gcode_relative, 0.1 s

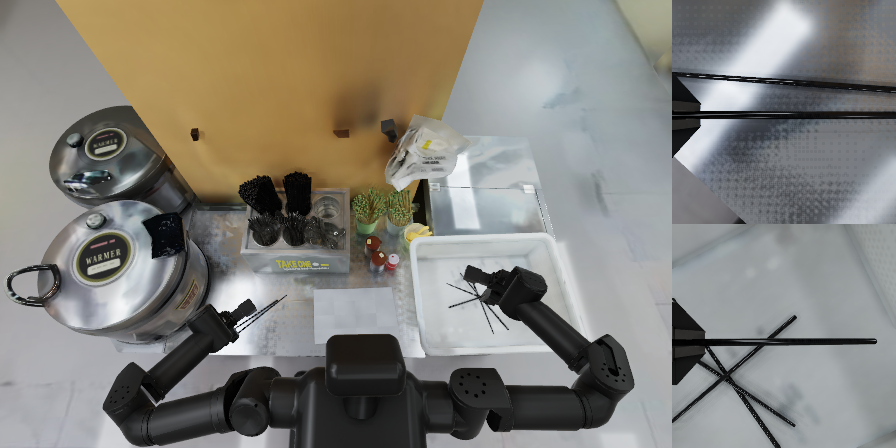R 332 -461 156, 1 3 -100, 92 -38 0, 5. L 205 436 62, -1 1 -100, -75 -66 1, 6. Camera 13 38 1380, 44 2 -90, 2 -100 -2

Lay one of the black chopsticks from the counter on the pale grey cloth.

T1 G91 G1 X-2.8 Y23.5 Z11.9 A2.4 B-0.8 C-4.8 S0.0
T2 G91 G1 X-2.6 Y-22.4 Z1.2 A0.3 B0.0 C4.5 S0.0
